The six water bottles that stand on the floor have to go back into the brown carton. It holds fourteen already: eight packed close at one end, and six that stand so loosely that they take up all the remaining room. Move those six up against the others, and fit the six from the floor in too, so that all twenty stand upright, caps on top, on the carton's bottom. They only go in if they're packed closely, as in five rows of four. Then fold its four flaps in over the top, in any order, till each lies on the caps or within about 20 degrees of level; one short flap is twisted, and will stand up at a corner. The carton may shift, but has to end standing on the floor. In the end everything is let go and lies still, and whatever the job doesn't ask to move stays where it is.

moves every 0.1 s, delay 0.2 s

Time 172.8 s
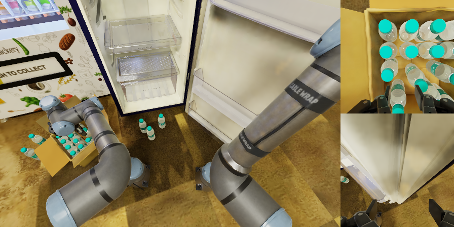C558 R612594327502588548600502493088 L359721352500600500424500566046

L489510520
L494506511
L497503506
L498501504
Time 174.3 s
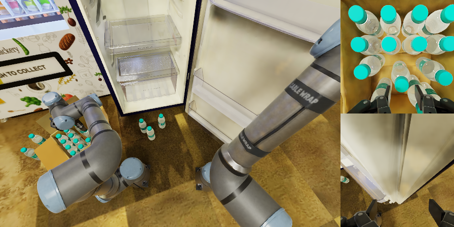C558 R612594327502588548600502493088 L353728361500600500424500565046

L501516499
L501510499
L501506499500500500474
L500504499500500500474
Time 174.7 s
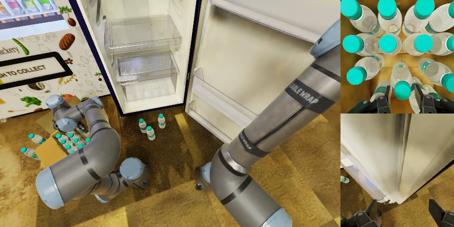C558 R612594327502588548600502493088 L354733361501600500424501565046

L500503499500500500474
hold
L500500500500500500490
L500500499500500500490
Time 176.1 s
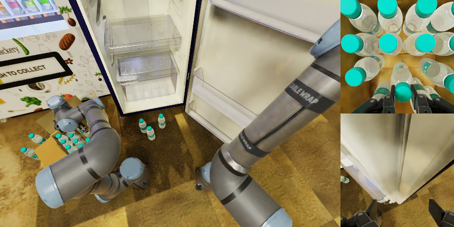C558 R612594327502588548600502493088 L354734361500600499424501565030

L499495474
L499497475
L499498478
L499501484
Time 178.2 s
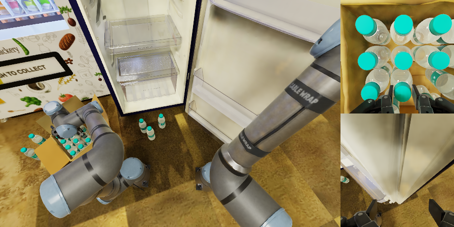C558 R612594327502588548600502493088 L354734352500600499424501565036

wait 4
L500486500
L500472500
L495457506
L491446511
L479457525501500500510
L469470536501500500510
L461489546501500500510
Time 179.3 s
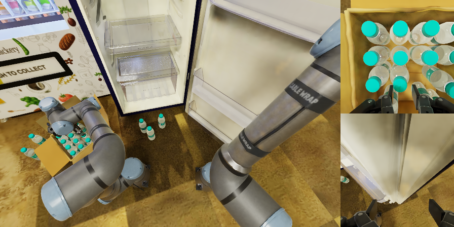C558 R612594327502588548600502493088 L352724354500600499424501565036

L456504552500500500510
L458512550
L460516547
L471513534
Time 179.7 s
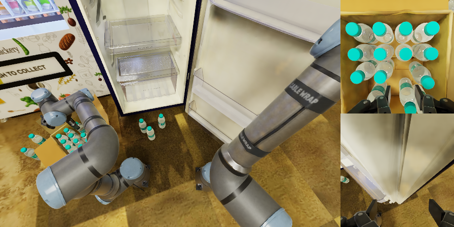C558 R612594327502588548600502493088 L344721363501600500424501565046

L481509522
L489505512
L494503506
L497502503
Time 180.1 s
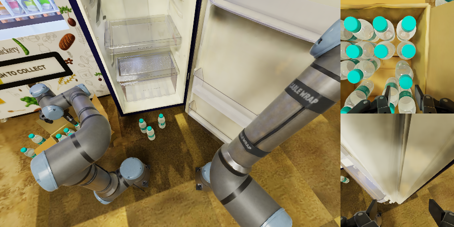C558 R612594327502588548600502493088 L337724372501600499424501565046

L498501502
hold
hold
hold
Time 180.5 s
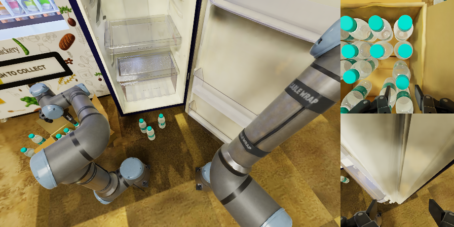C558 R612594327502588548600502493088 L335724373500600499424501565046

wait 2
L500510499500500500495
L500521499501500500495
L500528499500500500495
L501532499
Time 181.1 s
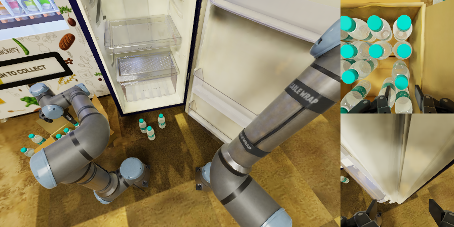C558 R612594327502588548600502493088 L335725373500600500424500565046

L501528499
L501523499
L501516499
L501510499
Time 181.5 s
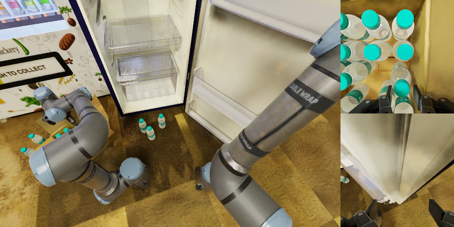C558 R612594327502588548600502493088 L335731373500600500424500565041

L501506499500500499479
L501503499500500499479
L501502500500500499479
hold
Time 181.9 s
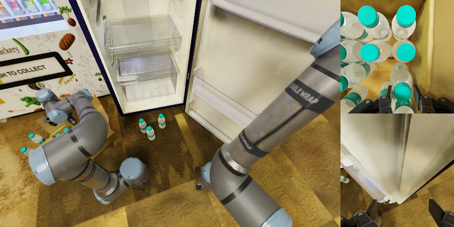C558 R612594327502588548600502493088 L335734373500600500424500565041

L501500500500500500490
L501500500500501500490
L500500500500501500490
hold
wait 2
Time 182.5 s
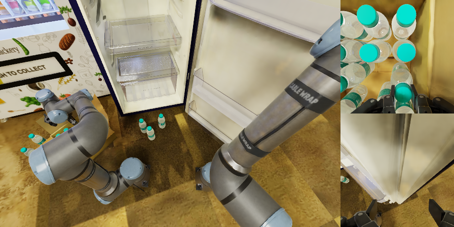C558 R612594327502588548600502493088 L335735373501600500425500566031

hold
L501494499
L501489499
L506489490
L511490482
L517492473
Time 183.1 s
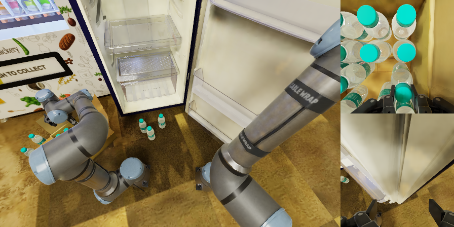C558 R612594327502588548600502493088 L335734373501600500425501566031

L522496466
L521497468
L518498472
L513500480
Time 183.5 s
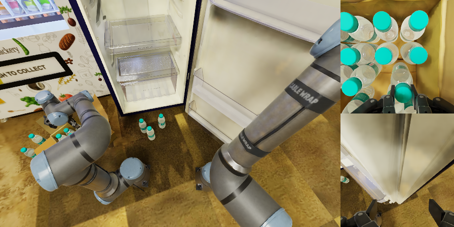C558 R612594327502588548600502493088 L339733367501600500425501566031

L508503488
L504504494
L501505497
L500504499
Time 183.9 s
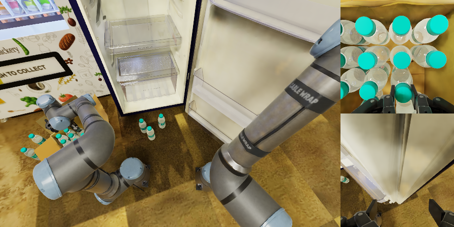C558 R612594327502588548600502493088 L343733362501600500425501566031

hold
hold
hold
hold
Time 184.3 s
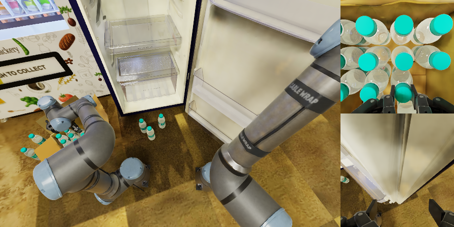C558 R612594327502588548600502493088 L343735361501600500425501566031

hold
L500499500500500500514
L500499500500500500506
L500499500500500500506
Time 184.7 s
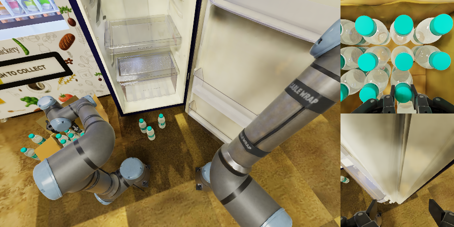C558 R612594327502588548600502493088 L343735361501600500425501566031

L500499500500500500506
hold
hold
hold
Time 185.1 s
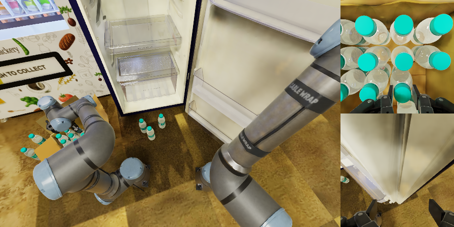C558 R612594327502588548600502493088 L343735361501600500425501566037

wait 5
L500488500
L500476500
L502461503
L504449507
L513454519500499500510
L520462530500500500510
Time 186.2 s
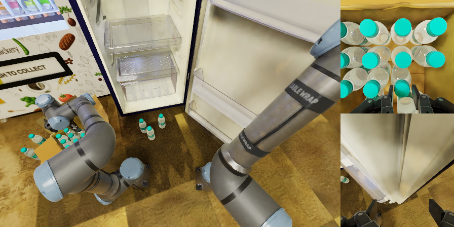C558 R612594327502588548600502493088 L343730361501600500425501566036

L527482540500500500510
L531499546500500500510
L529511544
L527517540
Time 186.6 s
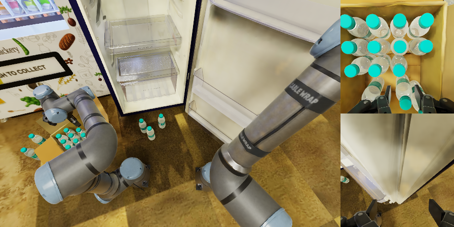C558 R612594327502588548600502493088 L347720368501600500425501566046

L519515529
L513512519
L507507510
L504505505
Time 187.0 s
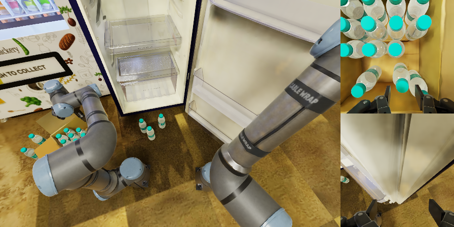C558 R612594327502588548600502493088 L353723377501600500425500566047

L502503503
L501502501
hold
hold
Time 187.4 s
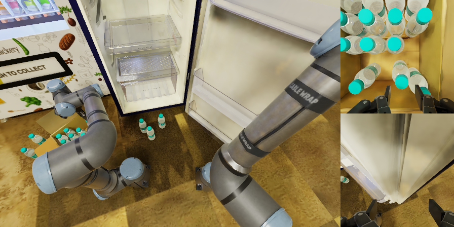C558 R612594327502588548600502493088 L354724379501600500425500566047

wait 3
L499510499
L499521498
L499528499
L499531499
L499527499
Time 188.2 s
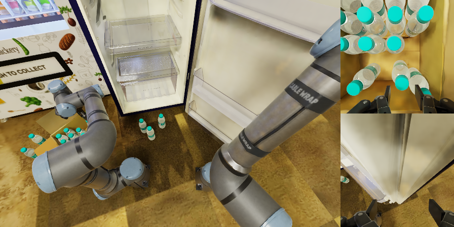C558 R612594327502588548600502493088 L354726379501600500425501566047

L500522499
L500514499
L500509500
L500504500500500500474
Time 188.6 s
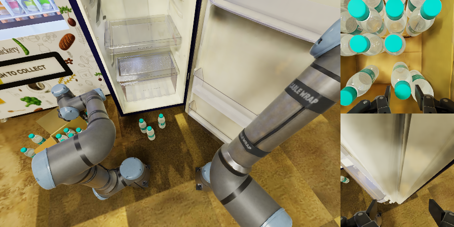C558 R612594327502588548600502493088 L354733379501600500425501566047

L500502500500500500474
L500501500500500500474
hold
L500500500500500500489
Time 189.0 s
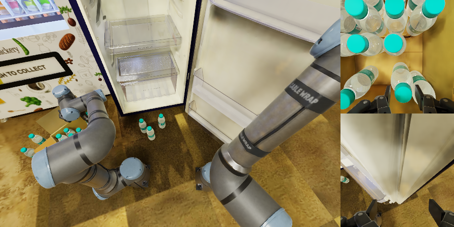C558 R612594327502588548600502493088 L354735379501600500425501566039

L500500500500500500490
L500500500500500500490
L500500500500500500490
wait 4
L500495500
L500489500
L497490490
L494490481
L492493477
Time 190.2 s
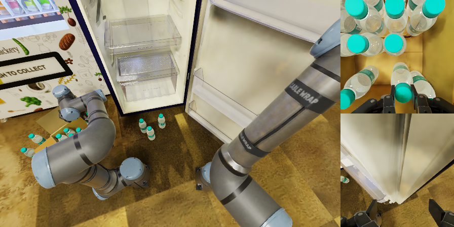C558 R612594327502588548600502493088 L354734379501600500425501566030

L492496475
L494501480
L496504487
L498505492
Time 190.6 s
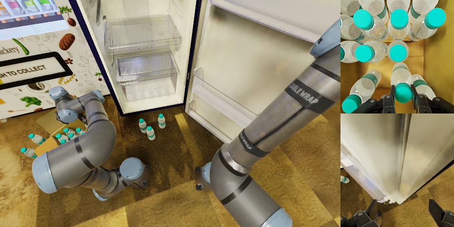C558 R612594327502588548600502493088 L353733374501600500425501566030

L498506497
L499504499
L499503500
hold
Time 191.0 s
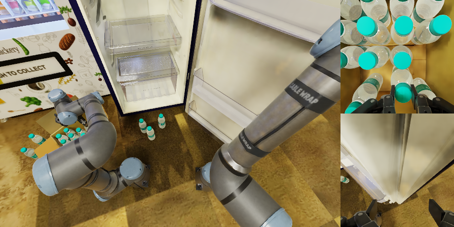C558 R612594327502588548600502493088 L352734372501600500425501566030

hold
hold
hold
hold
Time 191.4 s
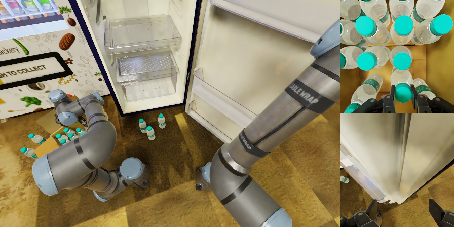C558 R612594327502588548600502493088 L352735372501600500425501566030

L500499500500500500514
L500499500500500500506
L500499500500500500506
L500499500500500500506
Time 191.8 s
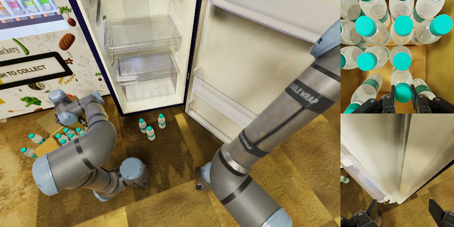C558 R612594327502588548600502493088 L352735372501600500425501566030

hold
hold
hold
hold
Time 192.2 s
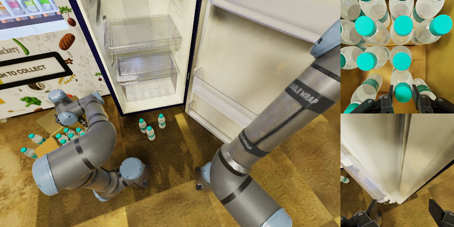C558 R612594327502588548600502493088 L352734372501600500425500566036

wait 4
L500489500
L500478500
L500464503
L499454507
L499457521500488500510
L498462535500476500510
L497479546500461500510
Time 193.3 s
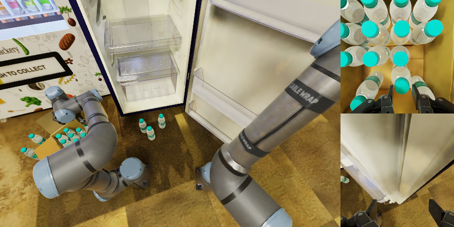C558 R612594327502588548600502493088 L352727372501600500425501566036

L497494553500449500510
L497507549500446500500
L498516543500445500500
L498515531500459500500
